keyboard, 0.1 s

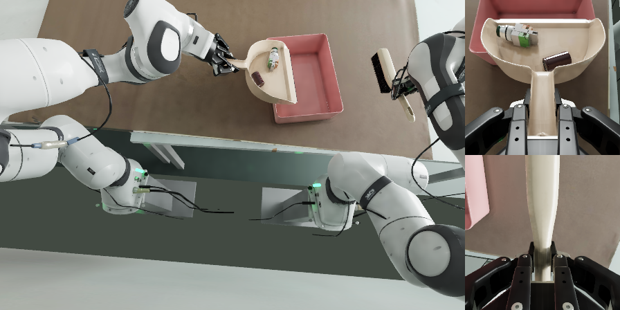R 528 736 389, 0 100 0, 99 0 11, 21. L 11 722 484, 66 75 5, 8 0 -100, 29. Camera 926, 1 97 26, 100 -1 0

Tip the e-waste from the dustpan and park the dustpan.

R> x21 L> d5 r5 w1 j3 x29
